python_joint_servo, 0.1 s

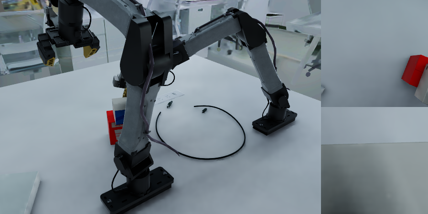R joints 63 121 96 -23 -3 -3, 244 197 123, 24 61 -75, 93 -38 -1, 87. L joints 14 77 99 -84 7 11, 273 354 326, 48 -1 -87, 2 -100 2, 94. Camera -492 598 589, 71 -52 -48, -59 -81 0
right.servo_j([1.101, 2.115, 1.667, -0.407, -0.055, -0.057])
right.gripper.move(0.087)
left.servo_j([0.239, 1.338, 1.723, -1.470, 0.130, 0.184])
left.gripper.move(0.094)

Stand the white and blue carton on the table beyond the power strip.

right.servo_j([1.103, 2.102, 1.648, -0.412, -0.048, -0.070])
right.gripper.move(0.081)
